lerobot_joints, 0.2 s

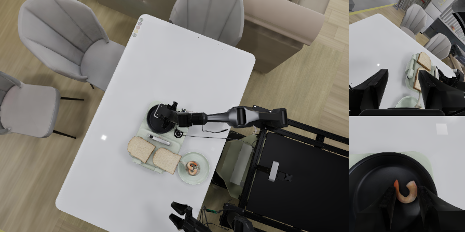R joints 27 144 -135 -19 55 35, 579 -82 68, 54 -3 -84, -5 -100 1, 36. L joints 17 65 -38 -69 18 41, 345 319 234, 88 -4 -47, 23 -83 50, 56. Camera 465 22 1137, 5 -11 -99, -92 -39 0
{"right_j1.pos": 26.9, "right_j2.pos": 144.4, "right_j3.pos": -135.3, "right_j4.pos": -18.8, "right_j5.pos": 55.3, "right_j6.pos": 34.7, "right_grip.pos": 44, "left_j1.pos": 16.9, "left_j2.pos": 65.0, "left_j3.pos": -38.0, "left_j4.pos": -69.2, "left_j5.pos": 17.6, "left_j6.pos": 40.6, "left_grip.pos": 67}

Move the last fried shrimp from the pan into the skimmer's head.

{"right_j1.pos": 27.7, "right_j2.pos": 139.0, "right_j3.pos": -135.3, "right_j4.pos": -17.8, "right_j5.pos": 59.7, "right_j6.pos": 33.5, "right_grip.pos": 41, "left_j1.pos": 16.9, "left_j2.pos": 65.0, "left_j3.pos": -38.0, "left_j4.pos": -69.2, "left_j5.pos": 17.6, "left_j6.pos": 40.6, "left_grip.pos": 67}
